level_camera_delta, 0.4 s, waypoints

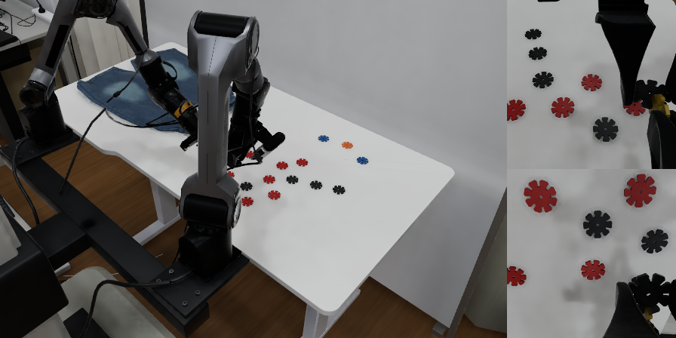R -42 685 827, -18 98 10, -61 -3 -79, 31. L -76 686 853, 69 50 -53, -61 -1 -79, 2. Camera 794, 0 66 76, 100 0 0

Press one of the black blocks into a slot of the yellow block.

R480486527509502505469 L510486486499504494498
